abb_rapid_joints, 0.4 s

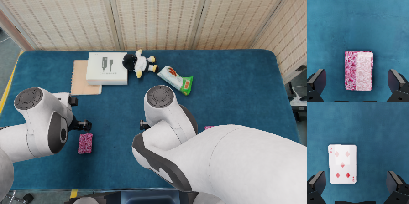R joints 21 -11 12 -162 4 152 -16, 311 -58 111, 0 -1 -100, -1 -100 1, 78. L joints 11 -17 -8 -169 -6 152 -37, 324 273 110, 0 0 -100, 0 -100 0, 78. Camera 114 -30 875, 38 -2 -92, -6 -100 0
T_ROB_R: MoveAbsJ [20.6,-10.5,12.1,-162.4,4.0,152.0,-15.7], vmax, fine, tool0;
T_ROB_R: g_MoveTo 78.4;
T_ROB_L: MoveAbsJ [10.7,-17.4,-8.5,-169.4,-5.7,152.1,-37.1], vmax, fine, tool0;
T_ROB_L: g_MoveTo 78.0;

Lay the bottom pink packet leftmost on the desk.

Stop;
